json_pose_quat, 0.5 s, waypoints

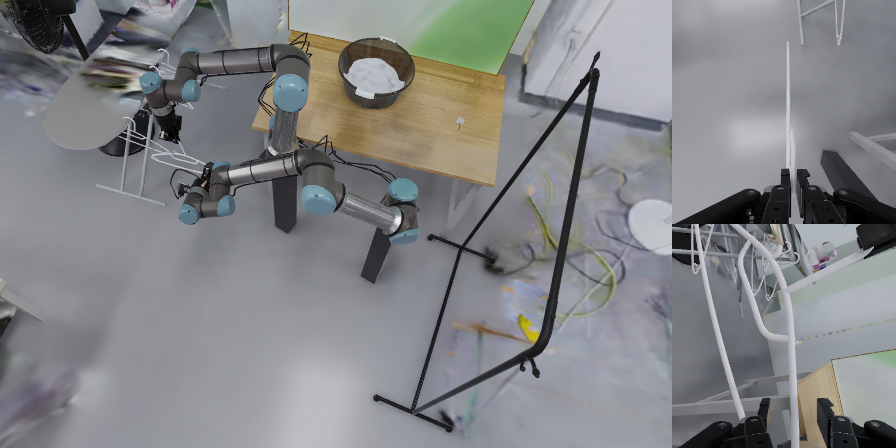R -318 433 137, 83 41 -39, 44 -4 90, 44. L -325 580 231, 0 -9 -100, 99 17 -1, 9. Camera -1050 -474 1805, 43 18 -89, 52 -85 8
{"right": {"position": [-0.318, 0.433, 0.137], "rotation": [0.235, 0.520, 0.650, 0.502], "gripper": 0.044}, "left": {"position": [-0.325, 0.580, 0.231], "rotation": [0.030, 0.645, 0.763, -0.034], "gripper": 0.009}}

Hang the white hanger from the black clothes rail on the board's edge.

{"right": {"position": [-0.325, 0.430, 0.139], "rotation": [0.236, 0.521, 0.648, 0.503]}, "left": {"position": [-0.324, 0.580, 0.231], "rotation": [0.034, 0.645, 0.762, -0.040], "gripper": 0.000}}
